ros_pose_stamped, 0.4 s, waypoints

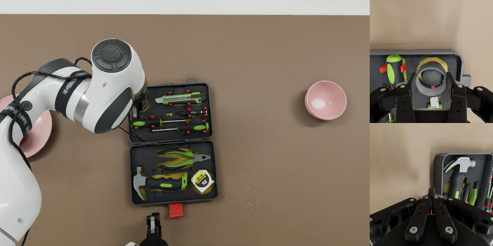R 308 70 48, 50 3 -87, 86 5 50, 0. L 639 123 51, 0 0 -100, 100 6 0, 49. Camera 439 7 869, 16 -2 -99, -1 -100 2
right_pose: {position: {x: 0.3081, y: 0.0704, z: 0.0484}, orientation: {x: 0.663, y: 0.702, z: 0.188, w: 0.179}}
right_gripper: {position: 0.0003}
left_pose: {position: {x: 0.6390, y: 0.1234, z: 0.0506}, orientation: {x: -0.687, y: -0.727, z: -0.001, w: 0.000}}
left_gripper: {position: 0.0492}

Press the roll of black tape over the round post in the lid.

right_gripper: {position: 0.0000}
left_pose: {position: {x: 0.6417, y: 0.1235, z: 0.0267}, orientation: {x: -0.684, y: -0.729, z: -0.002, w: 0.000}}
left_gripper: {position: 0.0086}
